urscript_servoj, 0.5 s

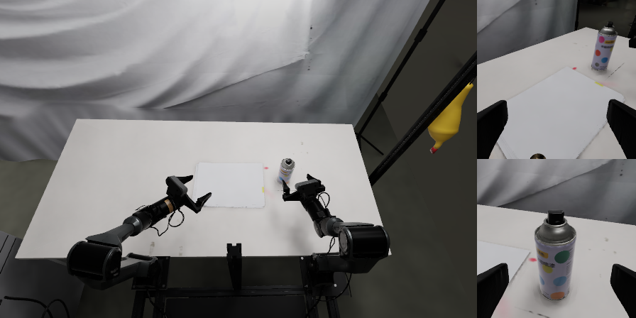R joints 1 79 -6 -14 -53 5, 310 -247 132, 92 23 -32, 24 -97 0, 99. L joints -11 75 -16 53 -43 -31, 270 132 170, 67 -67 -33, -71 -71 0, 99. Camera -172 -18 1039, 54 0 -84, -1 -100 -1
servoj([0.0177, 1.3866, -0.1098, -0.2527, -0.9186, 0.0811]) # right
rq_move(2) # right
servoj([-0.1959, 1.3175, -0.2738, 0.9197, -0.7569, -0.5327]) # left
rq_move(2) # left

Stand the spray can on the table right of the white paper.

servoj([-0.0201, 1.2989, -0.0894, -0.3344, -0.8476, 0.1401]) # right
rq_move(0) # right
rq_move(0) # left
